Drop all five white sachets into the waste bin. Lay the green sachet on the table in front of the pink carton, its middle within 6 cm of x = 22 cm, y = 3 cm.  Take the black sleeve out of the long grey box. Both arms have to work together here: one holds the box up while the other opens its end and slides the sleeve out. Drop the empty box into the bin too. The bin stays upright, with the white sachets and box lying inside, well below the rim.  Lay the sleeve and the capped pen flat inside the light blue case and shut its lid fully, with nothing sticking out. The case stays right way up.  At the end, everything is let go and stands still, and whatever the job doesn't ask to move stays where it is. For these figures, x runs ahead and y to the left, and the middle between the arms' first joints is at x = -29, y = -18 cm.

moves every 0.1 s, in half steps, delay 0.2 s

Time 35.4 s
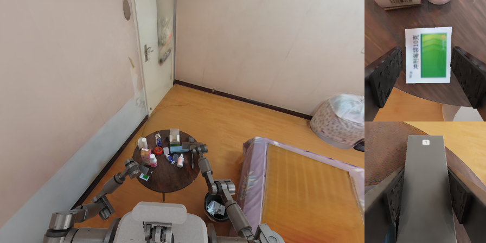C547 R532820484499567574600501500037e558753351 L441812407513594532592500461049e383784342

hold
R500496500
R500492500
R500490500
R502492500
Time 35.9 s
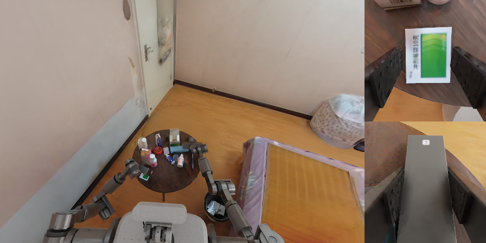C547 R532819484500567574600501500037e558754351 L441812407513594532592500461049e383784342

R502494500
R500494500
R500494500
R502494500
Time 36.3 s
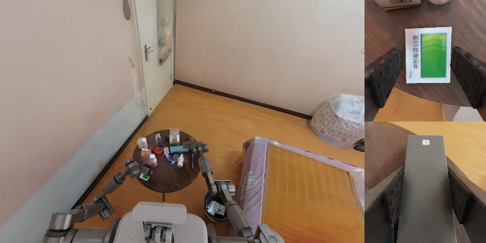C547 R533818484500567574600500500037e558754351 L441812407513594532592500461049e383784342

R500496500
R500496500
R500496500
R500494500
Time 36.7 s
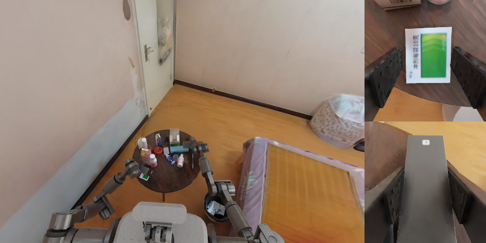C547 R534817484500567574600500500037e558755351 L441812407513594532592500461049e383784342

R500496500
R500496500 Le508506494
R500494500 Le508506494
R500494500
